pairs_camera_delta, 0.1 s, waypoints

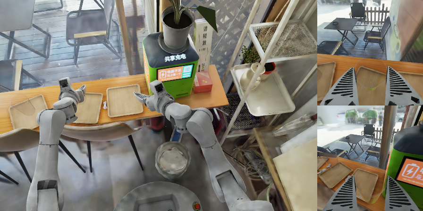R -65 -73 1093, -45 -35 82, 85 -45 27, 89. L -424 -82 1184, -22 -30 93, 95 -26 14, 89. Camera 1182, 0 -48 -88

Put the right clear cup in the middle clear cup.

R: position x=+25 y=+6 z=-9 rotation rx=+0.1 ry=+1.0 rz=-0.7 grip=-1 | L: position x=-1 y=-2 z=-1 rotation rx=+0.7 ry=+0.0 rz=+0.3 grip=-1
